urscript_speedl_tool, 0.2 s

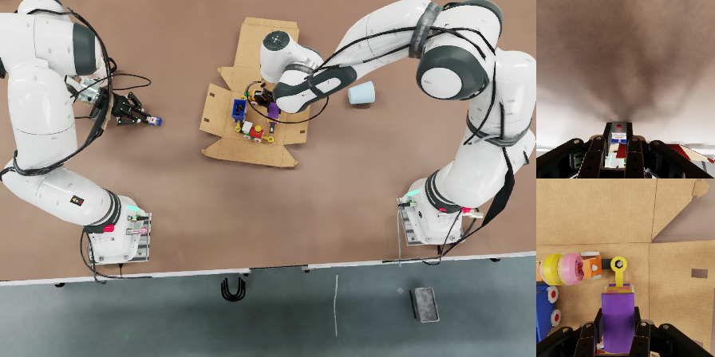R 7 1073 603, -1 100 -1, 99 1 -14, 38. L -470 1122 598, 77 61 -17, 21 0 98, 21. Camera 1139, -1 95 31, 100 1 0

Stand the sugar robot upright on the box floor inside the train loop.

speedl(in_tool([-0.003, -0.001, 0.031, 0.00, 0.00, 0.00]), a=5) # right
rq_move(254) # right
speedl(in_tool([0.010, 0.002, 0.003, 0.00, 0.00, 0.00]), a=5) # left
rq_move(204) # left
